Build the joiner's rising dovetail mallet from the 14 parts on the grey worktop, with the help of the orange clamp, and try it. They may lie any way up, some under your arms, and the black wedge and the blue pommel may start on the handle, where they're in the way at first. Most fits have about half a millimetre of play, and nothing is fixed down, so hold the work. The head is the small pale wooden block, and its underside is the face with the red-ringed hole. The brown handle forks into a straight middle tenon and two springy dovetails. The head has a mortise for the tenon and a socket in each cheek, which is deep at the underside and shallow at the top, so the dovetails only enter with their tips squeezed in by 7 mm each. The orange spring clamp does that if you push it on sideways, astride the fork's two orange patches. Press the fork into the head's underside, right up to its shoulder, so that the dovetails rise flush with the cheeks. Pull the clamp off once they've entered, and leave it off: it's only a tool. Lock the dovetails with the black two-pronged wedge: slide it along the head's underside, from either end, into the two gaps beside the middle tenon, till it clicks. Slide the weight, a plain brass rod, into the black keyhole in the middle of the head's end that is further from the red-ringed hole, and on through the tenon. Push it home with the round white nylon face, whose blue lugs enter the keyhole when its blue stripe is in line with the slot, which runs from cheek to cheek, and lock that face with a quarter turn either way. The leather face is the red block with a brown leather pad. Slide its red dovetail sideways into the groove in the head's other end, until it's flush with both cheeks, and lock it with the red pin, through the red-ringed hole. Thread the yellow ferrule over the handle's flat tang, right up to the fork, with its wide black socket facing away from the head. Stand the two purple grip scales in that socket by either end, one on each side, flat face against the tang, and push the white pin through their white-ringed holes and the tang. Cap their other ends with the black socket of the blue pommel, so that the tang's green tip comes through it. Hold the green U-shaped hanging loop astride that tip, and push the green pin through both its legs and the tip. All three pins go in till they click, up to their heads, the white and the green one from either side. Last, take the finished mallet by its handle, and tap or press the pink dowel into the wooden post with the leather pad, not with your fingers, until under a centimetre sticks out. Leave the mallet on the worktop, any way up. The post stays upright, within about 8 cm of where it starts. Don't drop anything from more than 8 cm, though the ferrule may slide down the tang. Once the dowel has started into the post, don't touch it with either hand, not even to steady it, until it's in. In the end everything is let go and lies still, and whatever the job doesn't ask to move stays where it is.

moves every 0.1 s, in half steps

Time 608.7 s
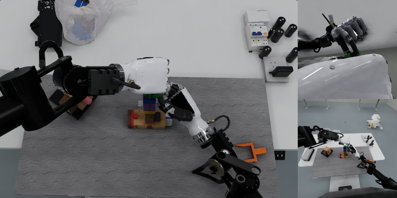C568 R505679324439422512503513599013e574684237 L499675330501599515600499500035e421609275

R502500500500500500507
hold
hold
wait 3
R514526497
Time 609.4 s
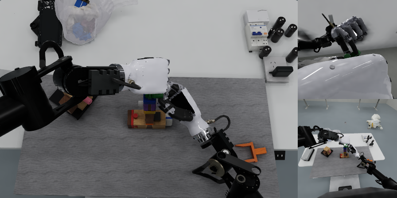C568 R506679324438422512503513599016e574684237 L499674330501599515600499500035e421609275

R528550495
R536560495499502494500 L498500502500500500514
R535554493501502490500 L498500502500500500512
R539538492504502478500 L498500502500500500510
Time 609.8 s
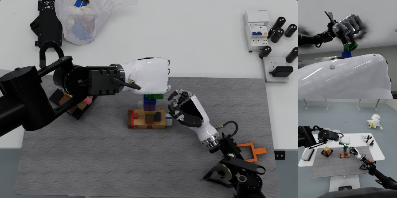C568 R514691323434426512505512599016e576684237 L499674330501599515600499499036e421609275

R539524492507504467500
R539510492511506465500 L498474498
R535508493511504465500 L499444494
R533504493511504465500e540490474 L498428496502498498500
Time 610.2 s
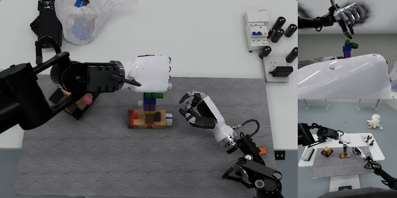C568 R521694322418444510510503599016e586681234 L500668329502599514600498499036e420607274

R531502493511504465500e538490472 L496430496500496496500
R536498495511506467500 L490454497495490486500
R533500493511506467500 L488476497490482477500
R533500493511506465500 L482500500483478473500
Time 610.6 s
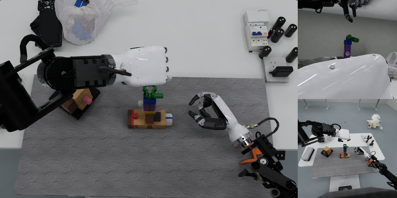C568 R528694321407466510513492599016e594677229 L499660328512599510599487508036e415605271

R533500493513506465500 L480508500483478473500
R533498493513506465500 L480512500483478473500
R531500493511504465500 L482512500482478476500
R531498493511504467500 L480516500482476476500
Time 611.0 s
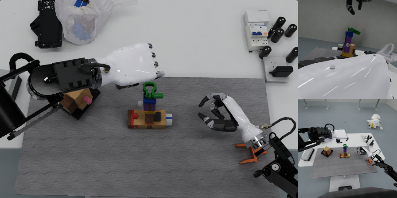C568 R535695320401490512514481597016e601672225 L496661327530595501592471525037e409610269

R531498493511506467500 L482516500482476476500
R531498493511506465500 L482518498480478478500
R531498493511506465500 L482516498482478478500
R529498493511506465500 L482516498482476478500
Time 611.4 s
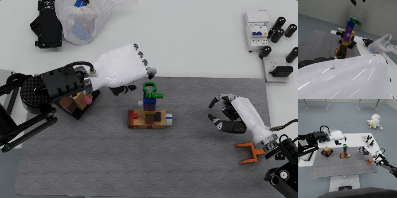C568 R542695319403514517512470595016e608666222 L494664327547588495581460544037e404615267

R529498491511504465500 L480518498480476480500
R529498491511504467500 L480518496478476480500
R529500493511506467500 L480516496478474480500
R529500491511506465500e524460496 L479516494478474482500
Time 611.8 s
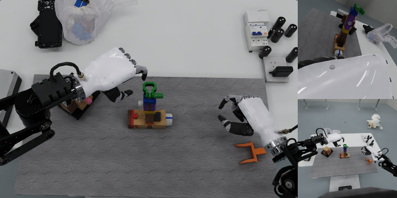C568 R548695318410537524508460591016e612659220 L490667326560579491565458563037e400619264

R527500489511504465500e522458498 L479518492478476482500
R527500491511504465500 L479518492478476482500
R527500491509504465500 L477520490478476484500
R527500489509504465500 L479522490477476486500
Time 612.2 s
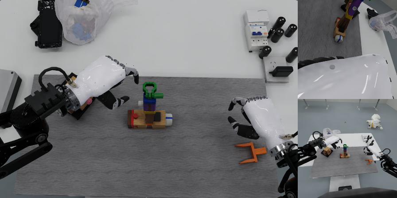C568 R555694317424557531499451587016e615652219 L487670324571569491547462579037e396623261

R527502489509504465500 L481526492477474486500
R527502489509506467500 L487528495477474486500
R527502489509506467500 L492534497475476486500
R525504490509504467500 L498538498475478486500
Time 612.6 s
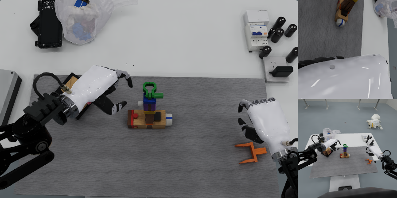C568 R562694316442571539490446584016e617649218 L485676323580560493528473592037e395626260

R527504489509504465500 L504542500473478488500
R513504493504502480500 L506538501475478490500
R502502496 L508532501481482492500
R498502498 L506526501485486493500
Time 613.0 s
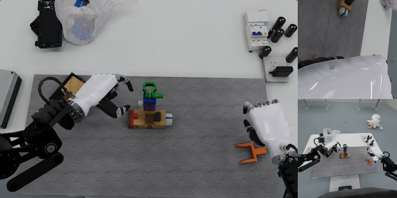C568 R565694315451576542485445582016e617647218 L486683323584554496513487598037e397631261

L504516500492492497500
R498502498 L502512502494492497500
R498502498e495514490 L502514502492490497500
R498502498e495516488 L504514500492492497500
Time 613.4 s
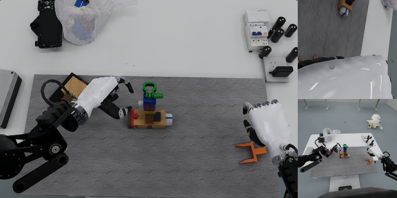C568 R565695314451577542485445582016e617648217 L486686323586552498507492599037e399633262

L504512500492494497500
L502512502494492497500
L500512502494492499500
L502510500494494499500
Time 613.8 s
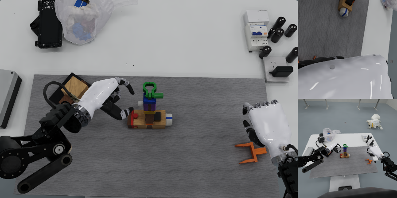C568 R564695314451577542485445582016e617649217 L487688323587550500502497600037e400634263

L500504502
Re497512492
Re497510492
hold
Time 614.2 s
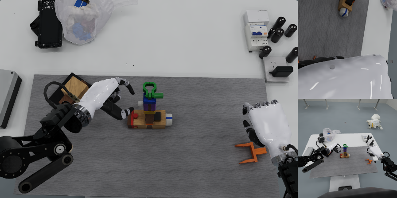C568 R564695314451577542485445582016e617650216 L487688324587550500501498600037e400635263

hold
hold
L512522501
L526544500
L536556495
